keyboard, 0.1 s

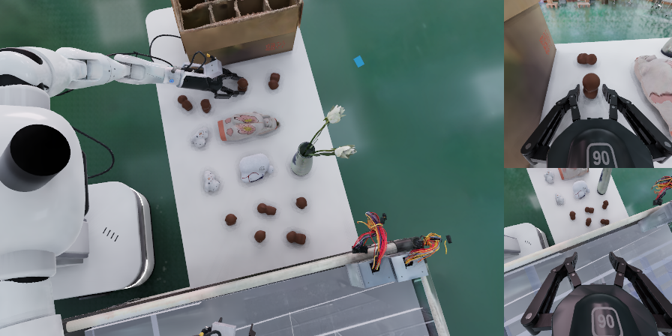R -40 993 -144, 19 85 48, 98 -12 -17, 74. L -41 1307 649, 87 49 10, 12 0 -99, 53. Camera 1333, 0 97 24, 100 0 0

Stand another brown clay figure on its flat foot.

L> a10 r7 s2
